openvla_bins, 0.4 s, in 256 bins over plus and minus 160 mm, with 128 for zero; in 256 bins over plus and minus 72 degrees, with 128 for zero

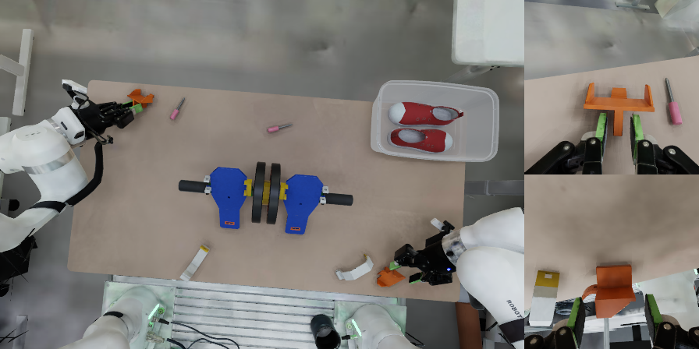R 400 280 751, -35 56 75, 83 56 -3, 61. L -386 -206 797, 64 -49 59, 77 45 -46, 23. Camera 819, 0 -5 -100

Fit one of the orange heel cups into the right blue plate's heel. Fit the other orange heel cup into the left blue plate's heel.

126 130 131 128 127 127 48 131 126 131 128 128 128 0
